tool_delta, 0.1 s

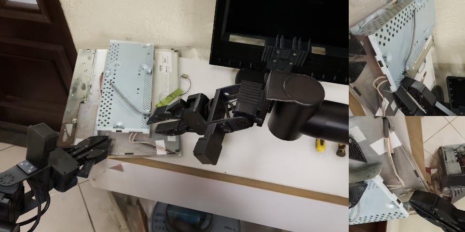R -46 669 441, -77 60 22, -56 -80 21, 29. L -166 673 387, 55 45 71, 79 0 -61, 8. Camera 707, 0 82 57, 100 0 0

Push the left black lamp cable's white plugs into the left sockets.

R504494502502501500499 L498501499500500500501
